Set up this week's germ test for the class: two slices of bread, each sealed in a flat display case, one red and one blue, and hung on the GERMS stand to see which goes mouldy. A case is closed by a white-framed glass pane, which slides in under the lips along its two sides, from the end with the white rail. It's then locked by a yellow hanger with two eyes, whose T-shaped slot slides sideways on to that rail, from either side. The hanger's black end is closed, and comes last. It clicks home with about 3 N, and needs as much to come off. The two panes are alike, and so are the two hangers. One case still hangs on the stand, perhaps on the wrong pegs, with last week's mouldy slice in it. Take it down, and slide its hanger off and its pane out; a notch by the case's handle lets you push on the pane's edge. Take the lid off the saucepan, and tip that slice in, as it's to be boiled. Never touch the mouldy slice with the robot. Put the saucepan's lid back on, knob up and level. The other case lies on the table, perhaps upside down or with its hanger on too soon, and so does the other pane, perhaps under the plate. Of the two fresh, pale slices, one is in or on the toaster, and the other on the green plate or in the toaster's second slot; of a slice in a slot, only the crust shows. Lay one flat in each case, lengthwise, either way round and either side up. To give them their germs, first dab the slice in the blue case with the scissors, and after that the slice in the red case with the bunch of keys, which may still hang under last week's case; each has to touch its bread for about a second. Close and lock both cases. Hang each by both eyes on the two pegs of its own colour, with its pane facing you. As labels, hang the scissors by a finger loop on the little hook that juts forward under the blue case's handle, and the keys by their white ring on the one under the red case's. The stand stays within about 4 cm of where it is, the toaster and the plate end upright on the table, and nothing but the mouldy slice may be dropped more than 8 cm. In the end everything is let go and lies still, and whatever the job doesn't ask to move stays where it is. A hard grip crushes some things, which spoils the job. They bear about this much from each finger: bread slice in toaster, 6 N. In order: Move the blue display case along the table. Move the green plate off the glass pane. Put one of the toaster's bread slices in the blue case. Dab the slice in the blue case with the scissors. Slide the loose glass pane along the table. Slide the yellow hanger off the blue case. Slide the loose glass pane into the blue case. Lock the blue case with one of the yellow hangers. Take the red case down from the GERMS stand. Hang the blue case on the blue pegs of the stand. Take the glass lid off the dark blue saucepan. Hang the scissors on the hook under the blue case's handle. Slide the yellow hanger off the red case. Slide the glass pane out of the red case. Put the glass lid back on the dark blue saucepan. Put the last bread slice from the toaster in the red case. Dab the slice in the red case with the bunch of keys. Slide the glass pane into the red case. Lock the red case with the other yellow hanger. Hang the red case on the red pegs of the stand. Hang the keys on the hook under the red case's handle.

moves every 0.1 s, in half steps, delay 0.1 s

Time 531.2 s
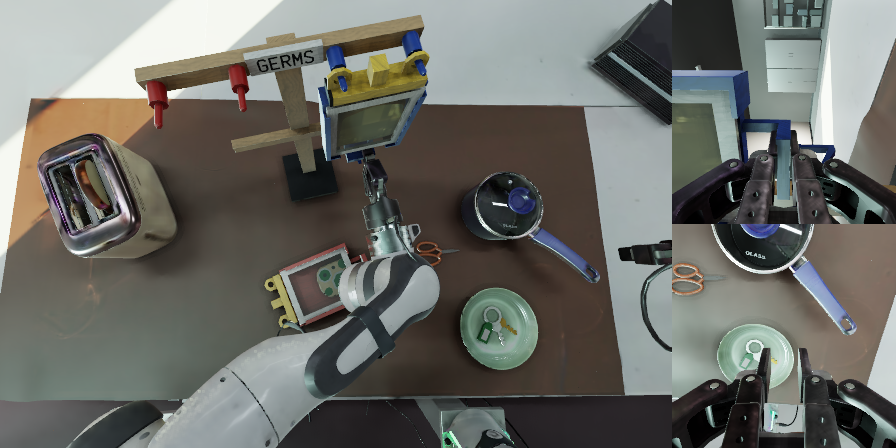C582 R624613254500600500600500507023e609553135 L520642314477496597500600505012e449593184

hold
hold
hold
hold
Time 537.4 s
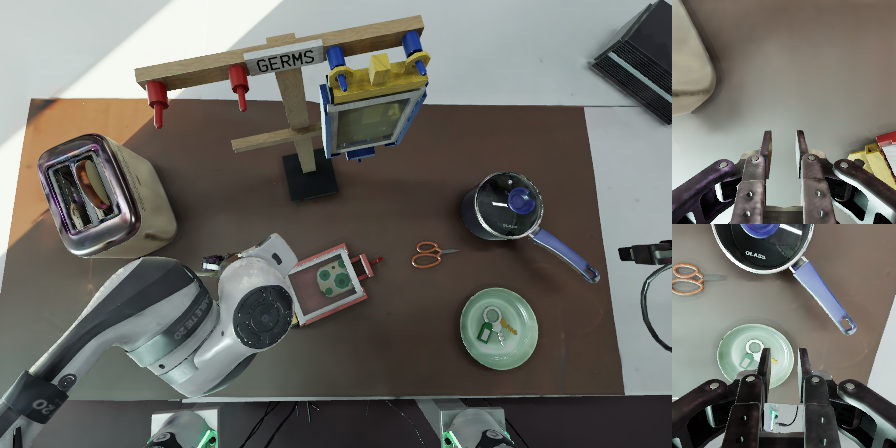C582 R624613254500600500600500507023e609553135 L446663253463591517592538497024e410556149

L477536417490440443500e428490444
L489526430493446449500e435494451
L498516447497452457500e444496458
L504508462498462468500e455498467
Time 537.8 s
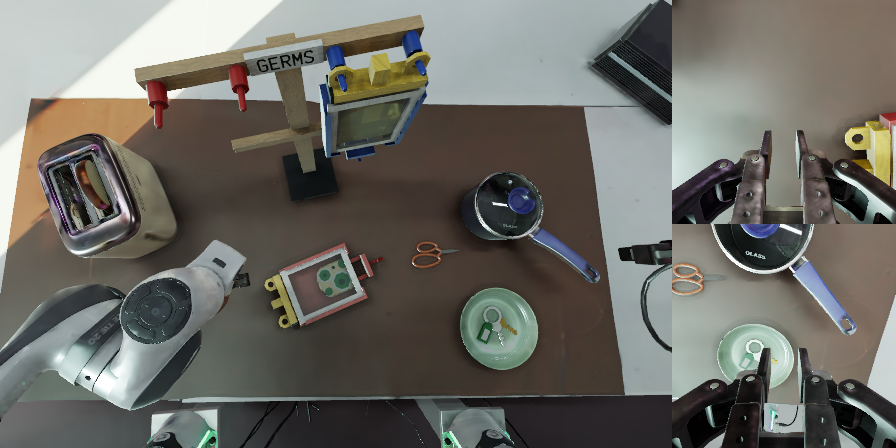C582 R624613254500600500600500507023e609553135 L440670240488599501596512524024e400554142

L508500479500472478500e468500478
L513494495503484488500e479500488
L513490507505490492500
L515488512505494494500
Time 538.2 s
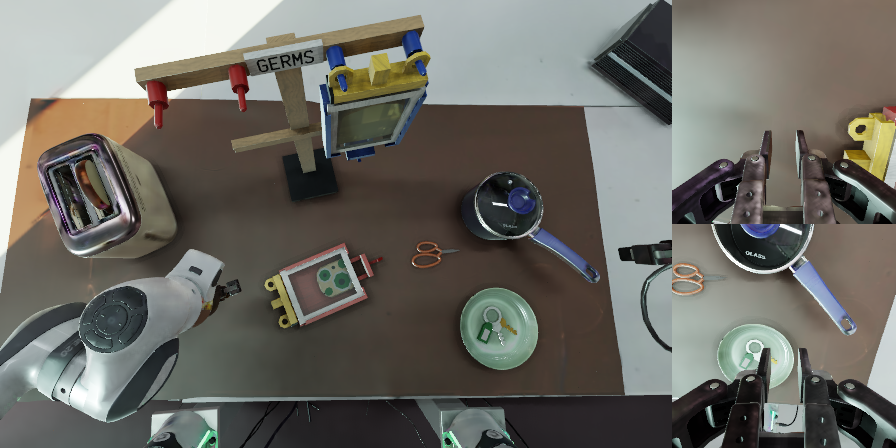C582 R624613254500600500600500507023e609553135 L439672234498600498593503536024e396554138

L512488515504494496500
L512488515504496496500
L509488513
L505488511
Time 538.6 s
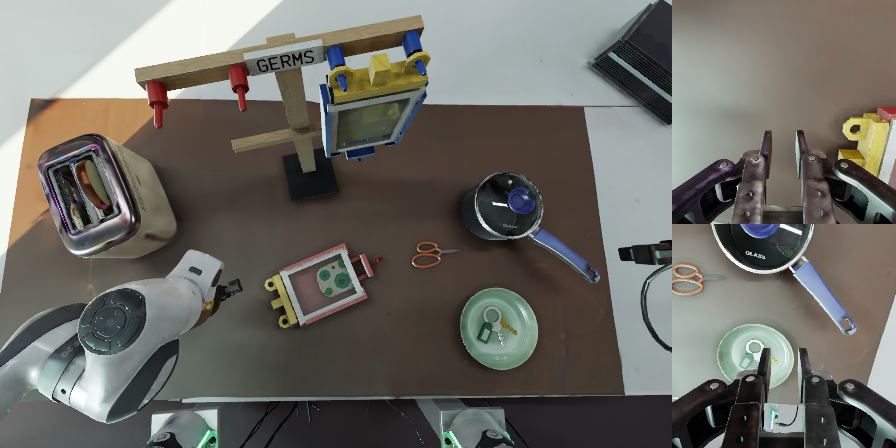C582 R624613254500600500600500507023e609553135 L440672235500600499593501537024e395554138

L503490508
L501494508
L499498506
hold
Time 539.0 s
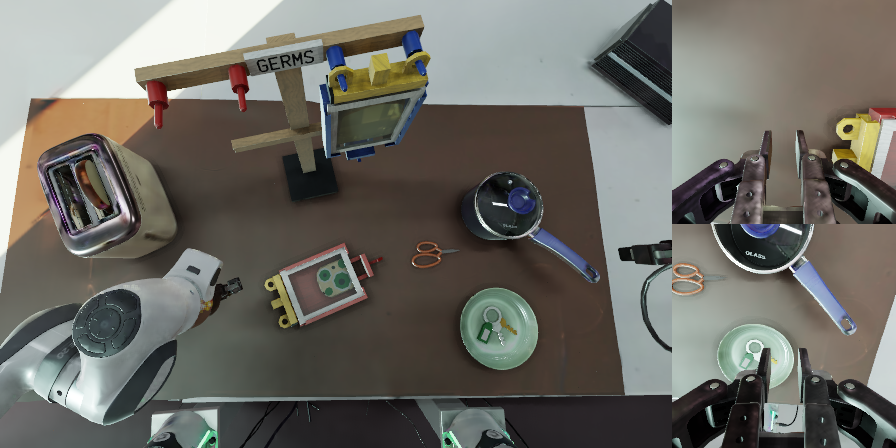C582 R624613254500600500600500507023e609553135 L441671236501600500592499538024e394554137

hold
hold
hold
hold
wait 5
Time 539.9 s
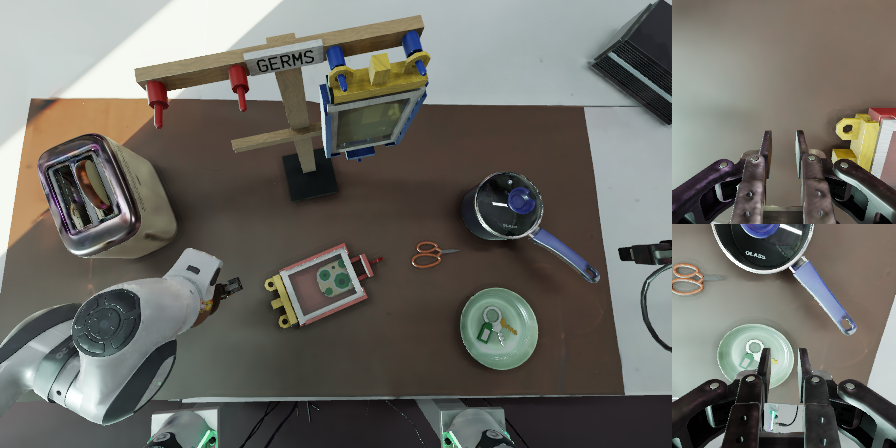C582 R624613254500600500600500507023e609553135 L441671236501600500592499538024e394554138

hold
R498504504500504500500e499500506
R494514519500512500500e496500520
R487528541500524500500e492502539
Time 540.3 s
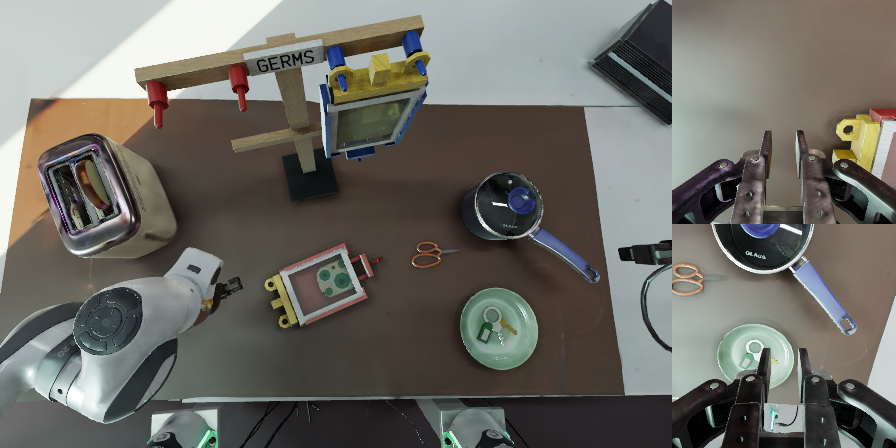C582 R624613254500600500600500507023e609553136 L441671236500600499592500538024e395554138

R483548567500540500500e487506565
R478570594500552498500e484510589
R474588612500562498500e480516608
R473600620500566496500e479522620
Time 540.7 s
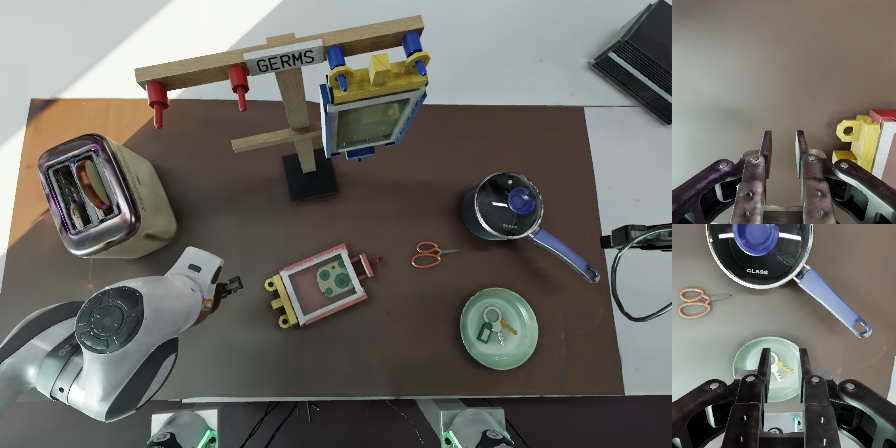C582 R621619260499600500599501489023e608553142 L441671236500600499592500538024e395554138

R471608622500570496500e479530622
R471608616500568498500e479534618
R472602606502566498500e480538608
R476590592502558498500e482536593
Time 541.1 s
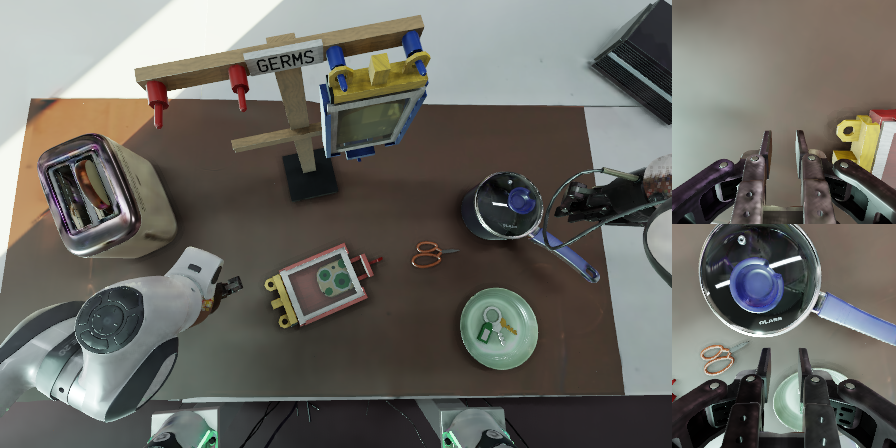C582 R616636275499600499590500457023e605557157 L441671236500600499592500538024e395554138

R480572574502548496500e484532573
R484546555502534496500e488524551
R488522537504522498500e491514529
R489504525504512498500
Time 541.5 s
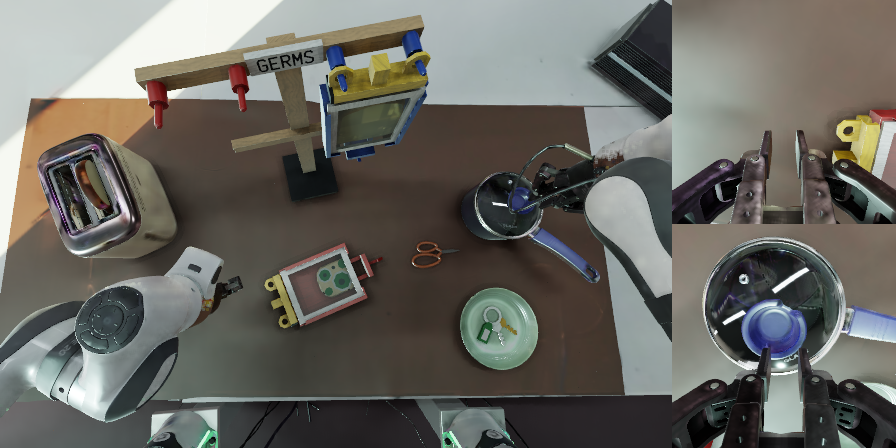C582 R614648284499600498579499438023e603561168 L441671236500600499592500538024e395554138

R492496517504508498500
R494496515504506496500
R495498511504506496500
R495500511504506496500
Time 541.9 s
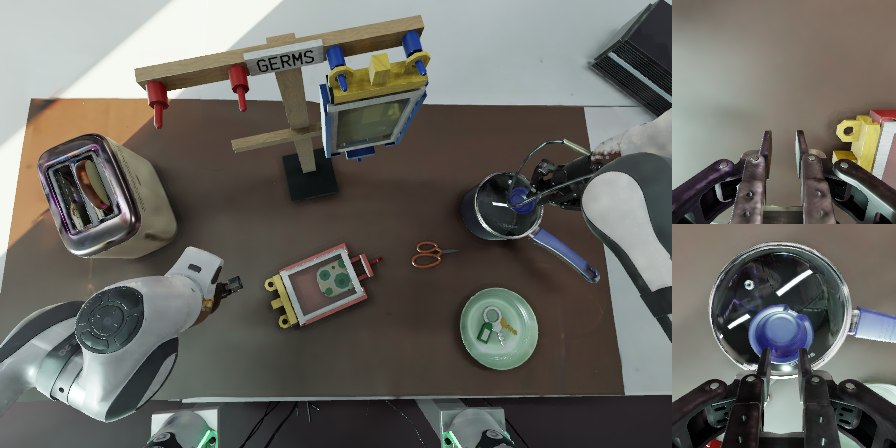C582 R613647286499600498577500436023e603562169 L441671236500600499592500538024e395554138

R497502510
R499502506
R502504504
R504504500
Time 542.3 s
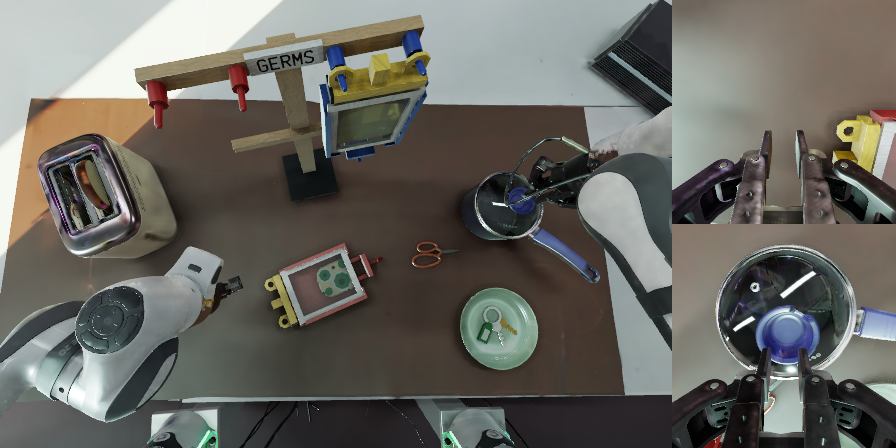C582 R612647287499600500576500434023e603562169 L441671236500600499593500538024e395554138

R504504500
R504504498
hold
hold
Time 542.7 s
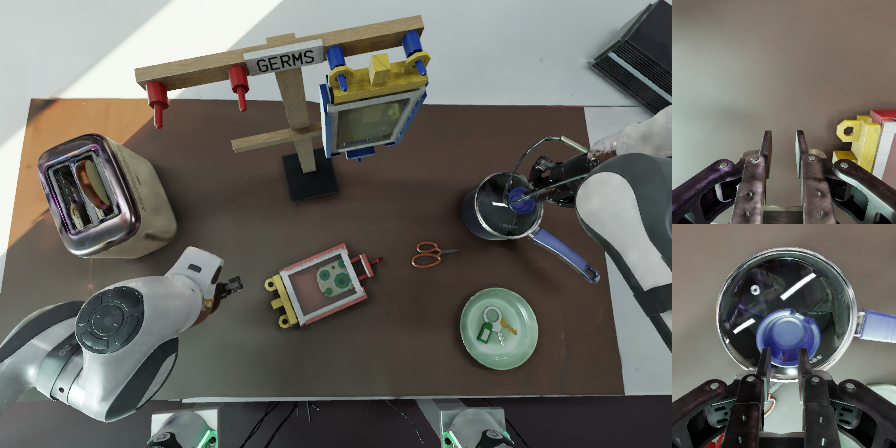C582 R613648287500600500575500434023e602562169 L441671236500600499593500538024e395554138

hold
hold
hold
hold
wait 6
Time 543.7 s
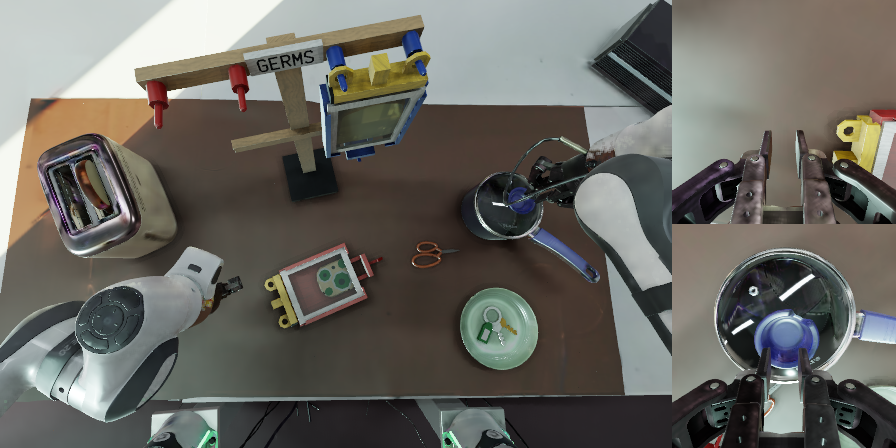C582 R613648287500600500575500434023e602562169 L441671236500600499593500538024e395554138

R498506498500500502540
R498512498500502502540
R498520498500502502540
R500526500500504502540
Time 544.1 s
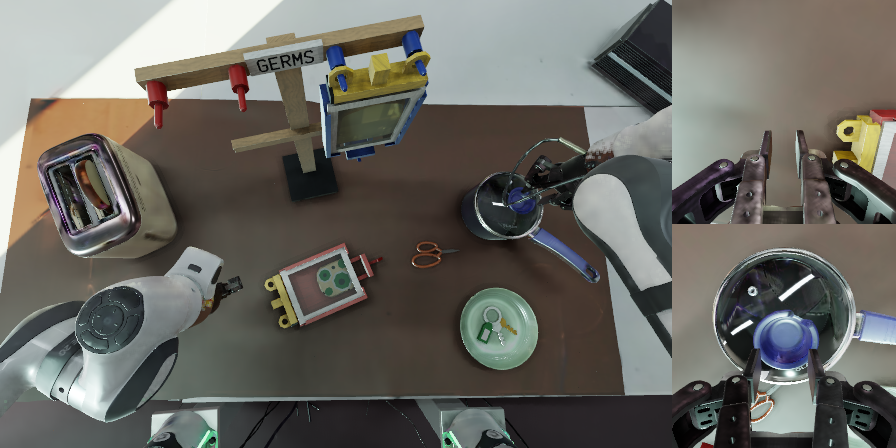C582 R613649287500600500575500434046e602562169 L441671236500600499593500538024e395554138

R500532502500504502534
R498536502500504502520
R498538504500504502507
R497538506
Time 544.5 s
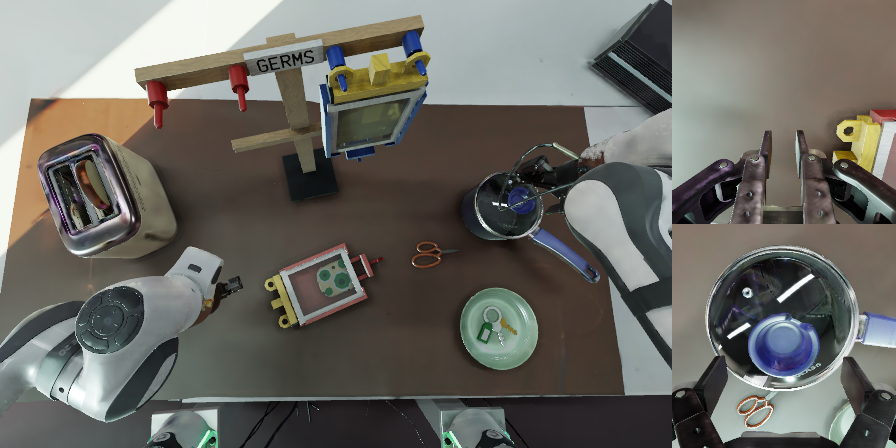C582 R613653286500600500575500434086e602562169 L441671236500600499593500538024e395554138

R497536506
R495526508
R495522508
R495520508
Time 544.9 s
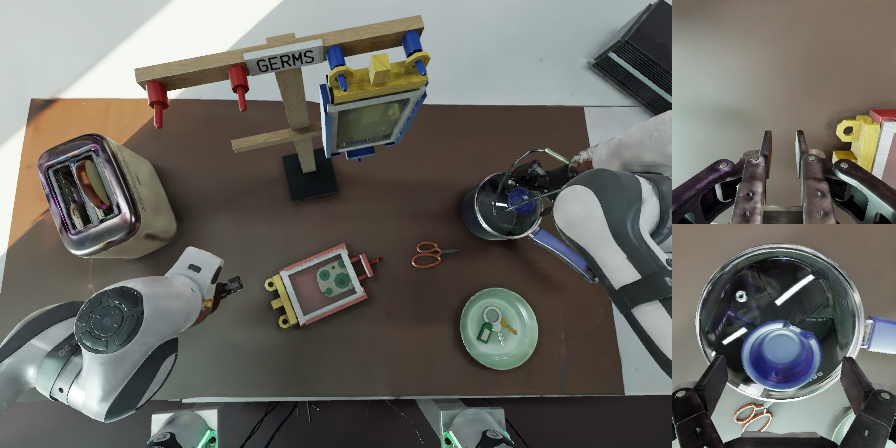C582 R614657286501600500575499433086e602562170 L441671236500600500593500538024e395554138

R495522508
R495524508
R493524507
R493518507
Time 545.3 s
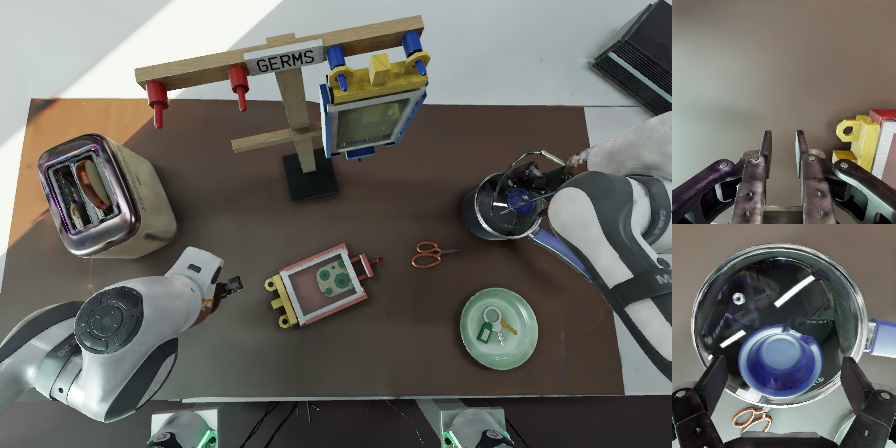C582 R614659286501600500575499433086e602563171 L441671236500600500593500538024e395554138

R493512507
R493508507
R493506507
R493504507
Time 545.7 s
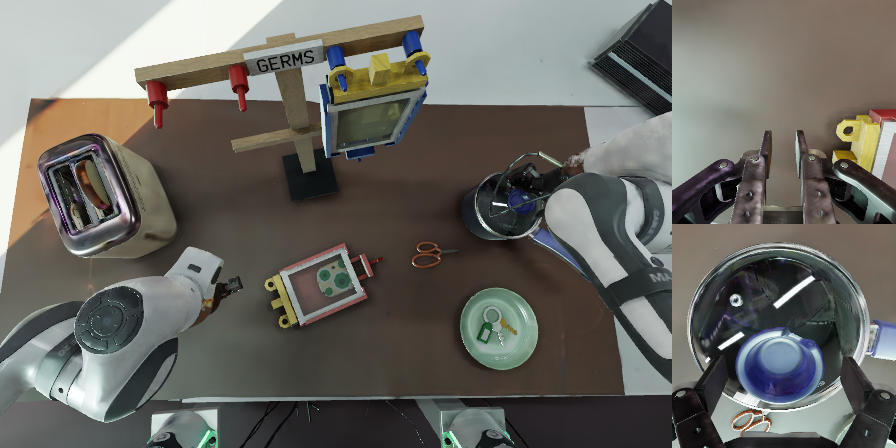C582 R614661286501600500574499433086e602563171 L441671236500600500593500538024e395554138

R493504507
R493502507
R495500506
R499498506
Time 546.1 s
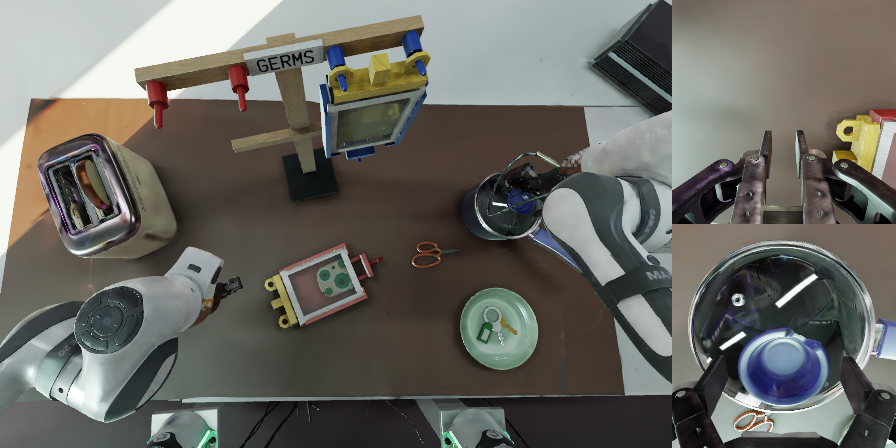C582 R613662286500600500574500433086e602563171 L441671236500600500593500538024e395554138

R502496504
R502498504
hold
hold
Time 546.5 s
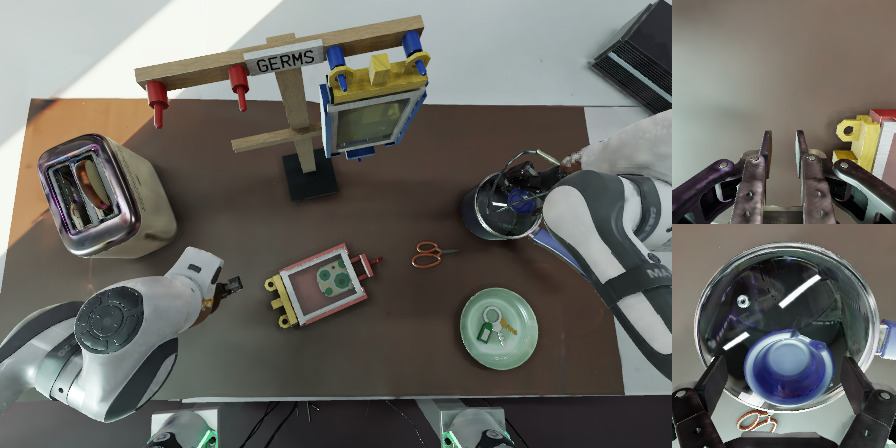C582 R613661287500600501574501432086e602563172 L441671236500600499593500538024e395554138

hold
hold
R500498496
R498498496
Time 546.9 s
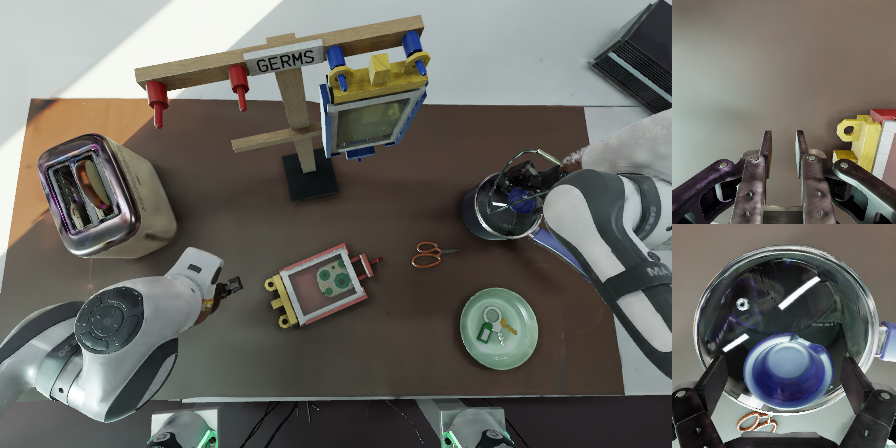C582 R613661288500600500574501432086e602564172 L441671236500600499593500538024e395554138

R498498496
R498498496
R500498496498498500460
R500498496498498500460
R500498498498498500460
R500500500500498500460
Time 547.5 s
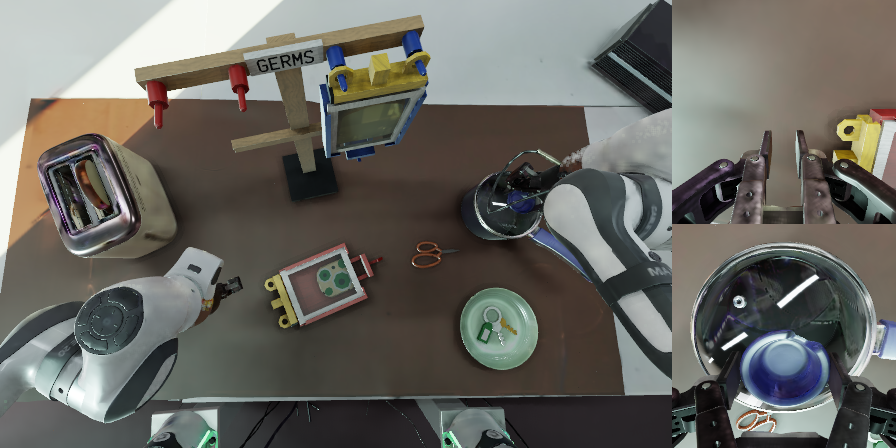C582 R613661287500600499574500432065e602564172 L441671236500600499593500538024e395554138

R498500502500498500460
R500500502500498500460
R500500502500498500460
hold
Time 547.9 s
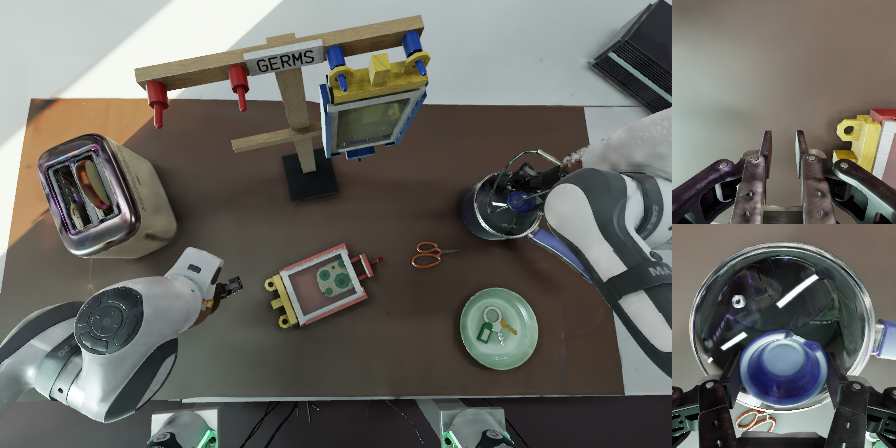C582 R613661287499600499574500433064e602564172 L441671236500600499593500538024e395554138

hold
hold
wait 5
R500478500
R500456500
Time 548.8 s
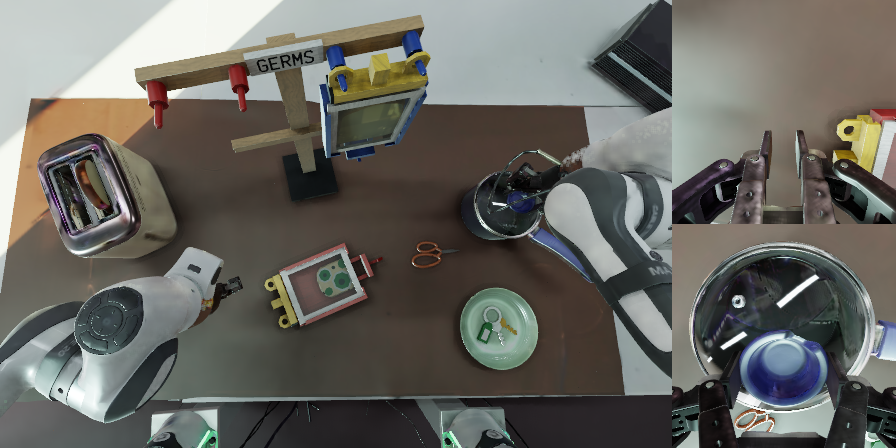C582 R613661287499600499574500433064e602564172 L441671236500600499593500538024e395554138

R485434510
R470420521
R446438534
R429462545
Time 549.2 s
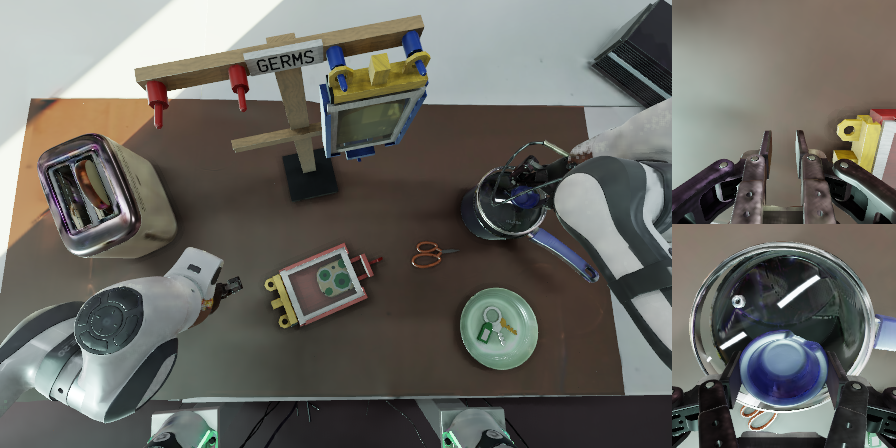C582 R611654289499600499575500434064e602564173 L441671236500600499593500538024e395554138

R420488552502506498490
R439502544500506496490
R441506546500508496490
R440500548500508498490
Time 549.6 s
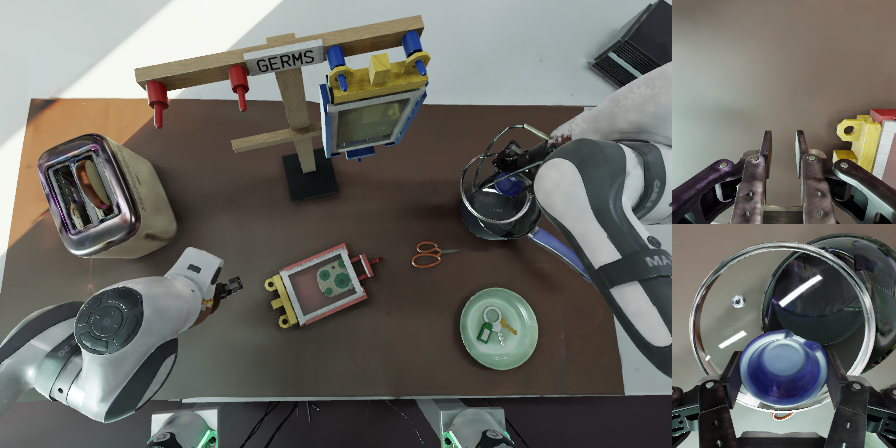C582 R599652295499600500576501435064e599567177 L441671236500600499593500538024e395554138

R432494553500508498490
R447490543500506498490
R443492544500506498490
R438492548500508498490
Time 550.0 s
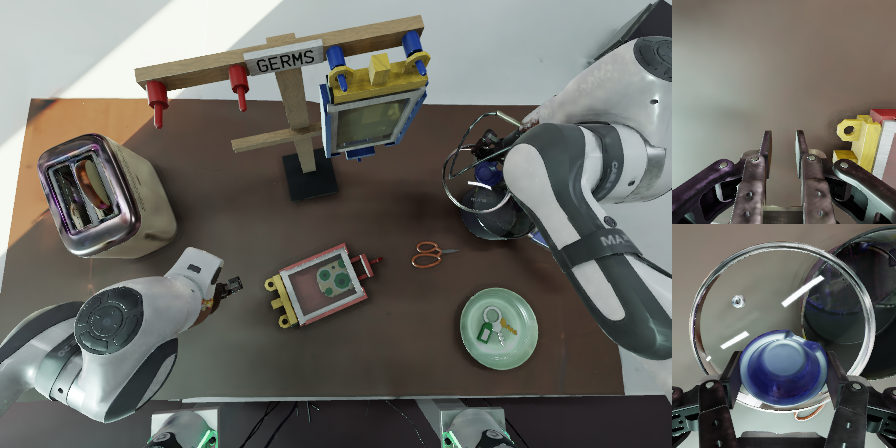C582 R590653302499600499576500435064e596572183 L441671236500600499593500538024e395554138

R430492555500508498490
R443492546502508496490
R440500550502506496490
R438508550502506496490
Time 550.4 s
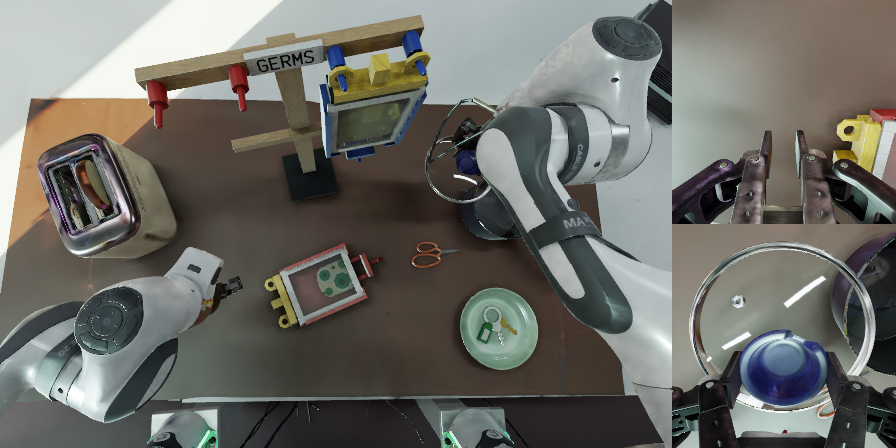C582 R580653308499600499576500435064e592579190 L441671236500600499593500538024e395554138

R432510555502508498490
R449506545502508498490
R464528536502508496490
R479550526502508496490
